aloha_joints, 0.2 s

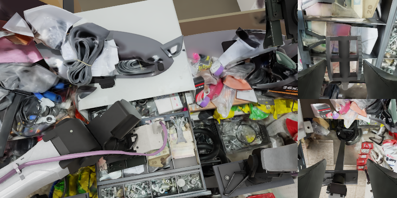R joints -12 86 110 -88 -5 -10, 272 -362 1445, 44 -1 -90, -1 -100 1, 68. L joints -62 79 63 -53 8 26, 125 61 1271, 4 -37 -93, -100 -2 -3, 62. Camera 1 -9 1916, 37 -4 -93, -19 -98 -4
[-1.079, 1.386, 1.098, -0.925, 0.142, 0.459, 0.71, -0.210, 1.504, 1.916, -1.535, -0.079, -0.182, 0.78]

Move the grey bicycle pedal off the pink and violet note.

[-1.089, 1.297, 1.068, -0.885, 0.062, 0.233, 0.46, -0.187, 1.490, 1.895, -1.536, -0.076, -0.217, 0.79]
